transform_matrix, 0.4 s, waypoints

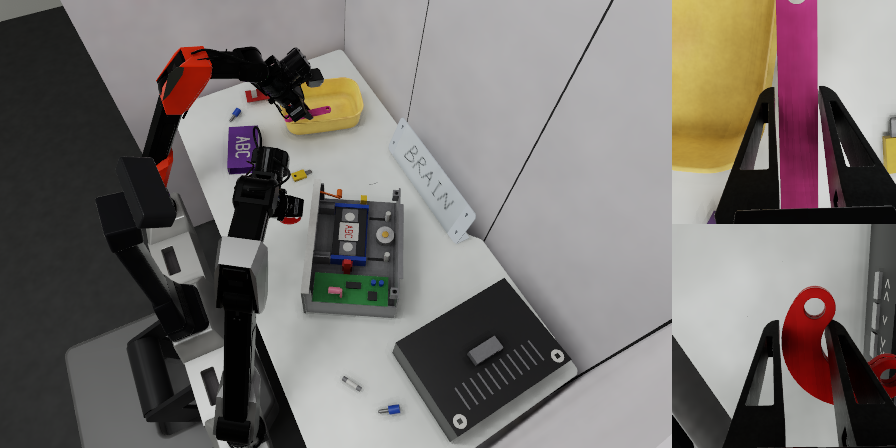R 265 46 163, 19 43 -88, 86 -51 -6, 21. L 459 320 130, 54 -4 -84, -12 -99 -3, 21. Camera 107 -571 1157, 23 45 -86, 90 -45 0
right matrix: 0.480 0.856 0.190 0.265 0.744 -0.512 0.429 0.046 0.464 -0.065 -0.883 0.163; gripper: 0.021
left matrix: 0.836 -0.122 0.535 0.459 -0.119 -0.992 -0.040 0.320 0.536 -0.030 -0.844 0.130; gripper: 0.021

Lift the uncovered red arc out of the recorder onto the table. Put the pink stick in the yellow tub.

right matrix: 0.257 0.966 -0.001 0.242 0.870 -0.231 0.435 0.096 0.420 -0.112 -0.901 0.082; gripper: 0.000
left matrix: 0.811 -0.227 0.539 0.521 -0.185 -0.974 -0.131 0.402 0.554 0.007 -0.832 0.076; gripper: 0.000
